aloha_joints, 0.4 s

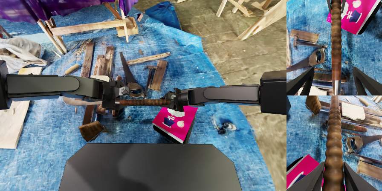R joints -56 35 108 -80 -29 11 -6, 501 -70 211, 19 75 -63, 96 1 29, 35. L joints 61 -45 -104 99 33 -12 -20, 487 109 277, 25 -56 -79, -95 -1 -30, 69. Torso joints 325. Base. Camera 217 23 769, 50 0 -87, 1 -100 0
[1.064, -0.784, -1.819, 1.732, 0.572, -0.207, -0.347, 0.69, -0.969, 0.617, 1.889, -1.396, -0.513, 0.192, -0.112, 0.35, 0.325, 0.000, 0.000, 0.000]

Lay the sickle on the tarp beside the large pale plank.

[1.064, -0.784, -1.819, 1.732, 0.572, -0.207, -0.347, 0.70, -0.969, 0.617, 1.889, -1.396, -0.513, 0.192, -0.111, 0.00, 0.325, 0.000, 0.020, 0.000]
